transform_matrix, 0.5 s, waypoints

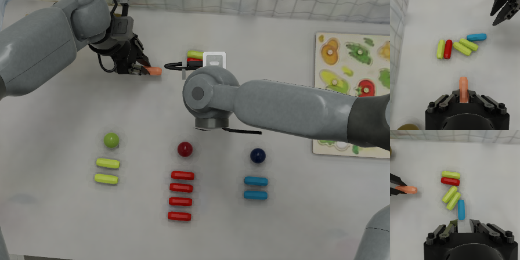R 490 -18 82, 26 2 -96, 10 -99 1, 26. L 557 132 40, 0 -38 -92, -100 0 0, 17. Camera 118 -16 1331, 23 2 -97, 9 -100 0
right matrix: 0.960 0.100 0.262 0.490 0.100 -0.995 0.017 -0.018 0.263 0.010 -0.965 0.082; gripper: 0.026
left matrix: -0.002 -1.000 -0.003 0.557 -0.925 0.003 -0.381 0.132 0.381 0.002 -0.925 0.040; gripper: 0.017

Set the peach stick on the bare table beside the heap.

right matrix: 0.961 0.099 0.256 0.510 0.097 -0.995 0.022 -0.015 0.257 0.004 -0.966 0.055; gripper: 0.027
left matrix: -0.004 -1.000 -0.002 0.558 -0.924 0.004 -0.383 0.132 0.383 0.000 -0.924 0.029; gripper: 0.000
